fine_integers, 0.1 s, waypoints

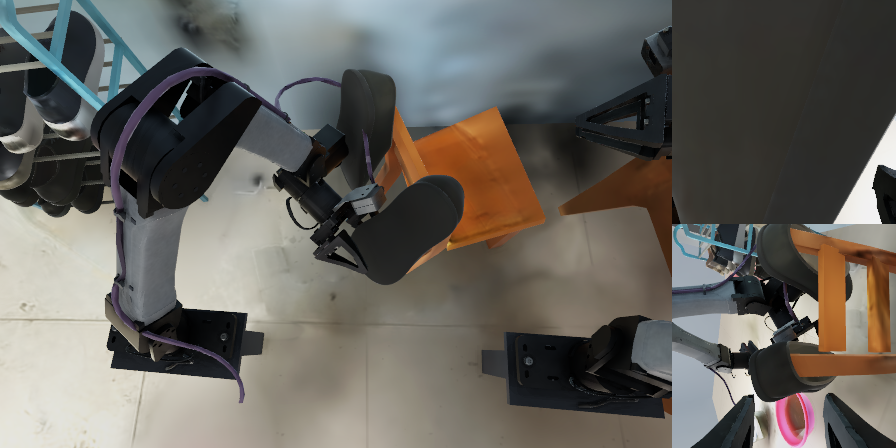R 261 -235 665, 14 89 -44, 22 -46 -86, 35. L 155 7 442, -60 -74 -30, -71 32 62, 89. Camera 3 3 1079, 29 10 -95, 8 -99 -8
26097,-23491,66521,-20310,-1404,-2891,3514,15494,717,44212,13494,-13103,1198,8929

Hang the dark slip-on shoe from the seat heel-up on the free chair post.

26081,-23487,66502,-20271,-1289,-2889,3524,17169,4182,44537,13308,-13077,1453,8916
